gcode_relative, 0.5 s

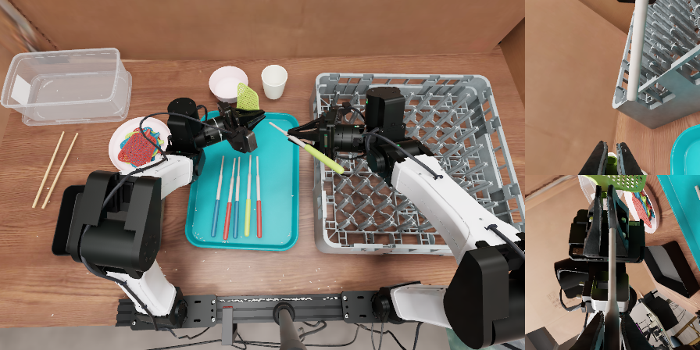R 358 -37 234, 22 93 -28, -50 -14 -86, 8. L 440 35 185, 40 -91 -10, -54 -15 -83, 8. Camera 70 35 793, 33 0 -94, -2 -100 -1

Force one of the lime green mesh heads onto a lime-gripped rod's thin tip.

T1 G91 G1 X0.0 Y0.1 Z-0.7 A0.2 B0.3 C-0.4 S0.0
T2 G91 G1 X-0.1 Y-0.4 Z0.2 A0.1 B-0.2 C-0.2 S0.0
